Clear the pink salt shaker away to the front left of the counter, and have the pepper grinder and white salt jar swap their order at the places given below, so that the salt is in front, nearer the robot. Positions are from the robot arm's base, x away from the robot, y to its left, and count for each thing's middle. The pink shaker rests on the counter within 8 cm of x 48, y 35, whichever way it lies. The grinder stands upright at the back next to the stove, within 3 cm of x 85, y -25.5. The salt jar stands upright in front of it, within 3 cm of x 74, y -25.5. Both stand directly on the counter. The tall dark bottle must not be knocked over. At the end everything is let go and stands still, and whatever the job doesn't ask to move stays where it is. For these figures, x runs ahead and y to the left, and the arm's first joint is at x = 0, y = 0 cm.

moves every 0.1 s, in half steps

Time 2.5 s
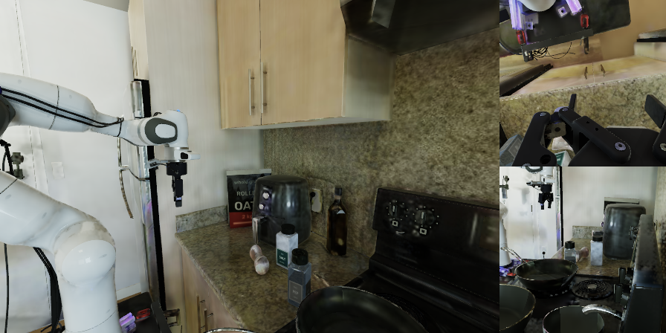C508 R429564446497600494461504592088e363491351

R532512502499490498500
R565524501498480496500
R608540501496458493500
R638550502495442491500
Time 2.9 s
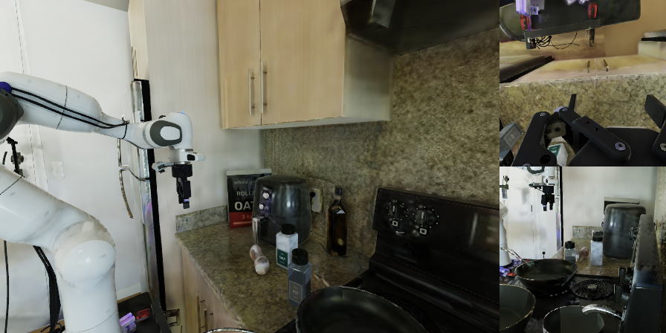C508 R437567445501600494450506586088e366490353

R645554503495430491500
R640552506495426491500
R630548508496422488500
R623542508498422487500
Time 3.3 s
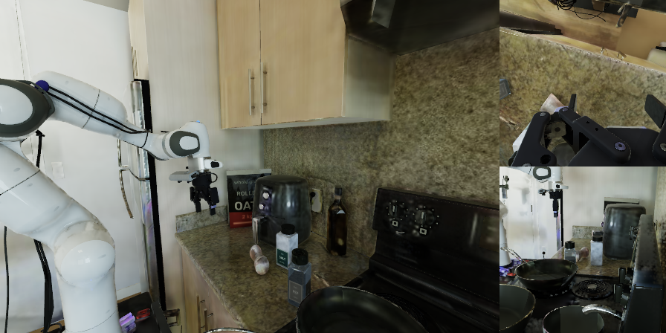C508 R458575446508599493423511563088e376485360

R618538508500420487494
R615538507500420487494
R615542507502420486492
R615546509504420487500
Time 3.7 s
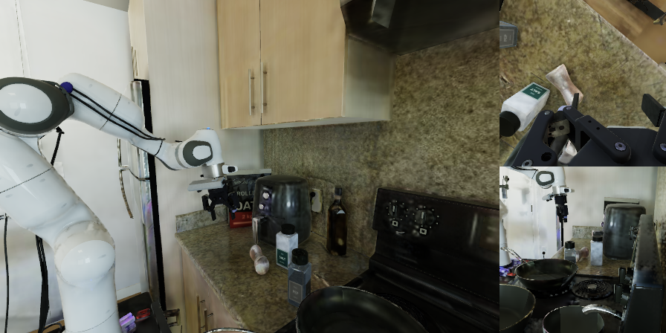C508 R475581446517599499406516529081e384483365

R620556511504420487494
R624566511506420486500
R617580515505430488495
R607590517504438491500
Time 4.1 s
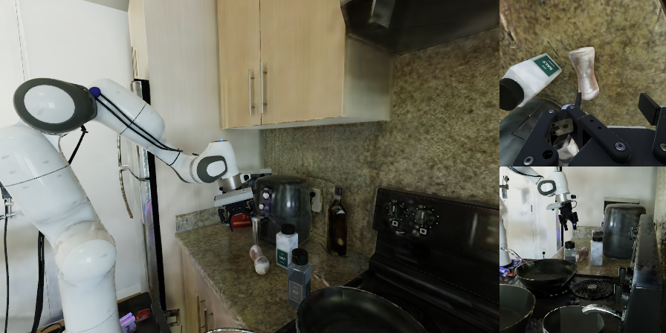C508 R493591446521597509403522493075e395482370

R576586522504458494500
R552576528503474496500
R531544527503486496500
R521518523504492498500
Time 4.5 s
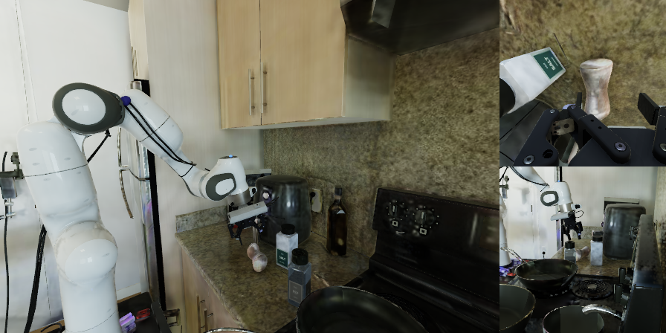C508 R499604447521597512405523480075e404482378

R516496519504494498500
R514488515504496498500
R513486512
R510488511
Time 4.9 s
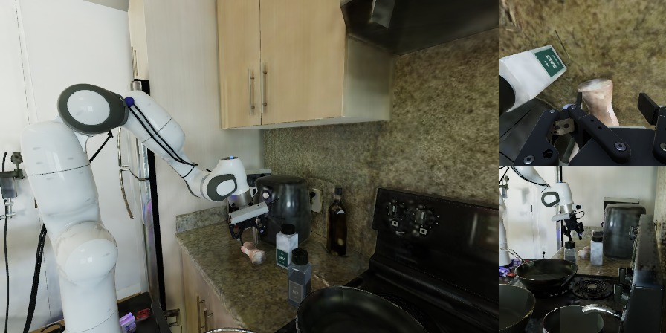C508 R500604448521597512405523480075e405482379

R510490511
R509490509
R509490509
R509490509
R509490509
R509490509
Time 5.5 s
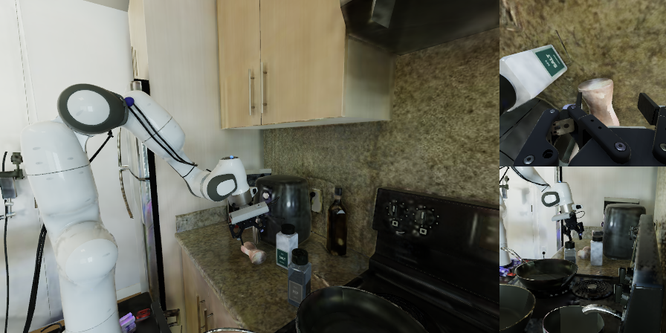C508 R500604448521597512405523479075e405482379

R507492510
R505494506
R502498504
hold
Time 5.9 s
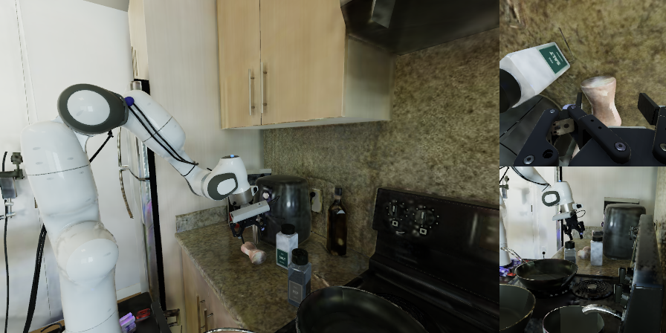C508 R501603449521597513405524479075e406482379

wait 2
R495512525505496502506
R490522547510492502506
R489534562513486503505
R490542565515484504500
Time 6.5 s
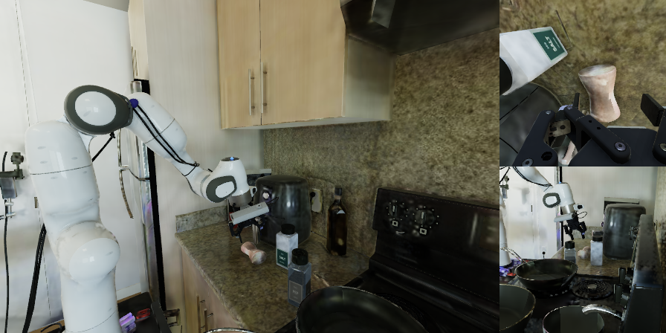C508 R499605456519596520406523476081e407483382

R498552557513484504500
R505556549513486503500
R515568539507490501500
R519578533502494499500
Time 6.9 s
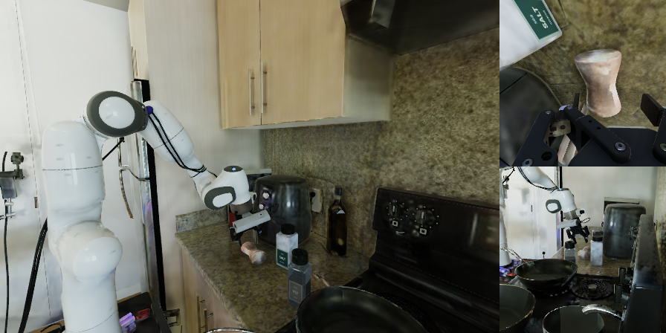C508 R498613462515595527407523471081e412485389

R521578528
R518572527
R515560526
R514550522
